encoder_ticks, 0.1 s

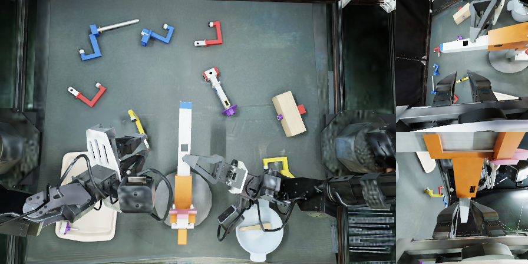R joints 19 12 48 41 -68 -109, -23 -8 171, 29 96 1, 0 -1 100, 24. L joints -18 -10 29 46 51 -38, 5 80 188, 41 -55 -73, -89 -6 -46, 25. Camera -3 -2 699, 7 -5 -100, 0 -100 5
2270,2182,2596,2518,1277,808,24,1844,1939,2377,2575,2629,1617,25

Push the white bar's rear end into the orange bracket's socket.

2267,2182,2600,2491,1279,811,0,1844,1939,2377,2575,2629,1617,26
